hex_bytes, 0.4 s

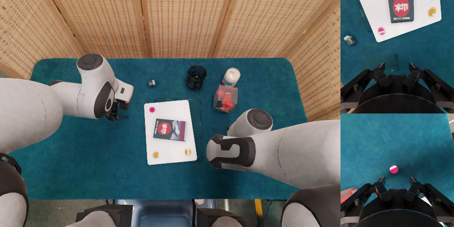R 255 822 182, 1 100 0, -48 0 -88, 74. L -216 755 323, 0 100 0, -22 -1 -98, 74. Camera 860, 0 93 37, 100 0 0

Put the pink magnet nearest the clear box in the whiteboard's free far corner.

8C877688B800800800216800800800800800800204
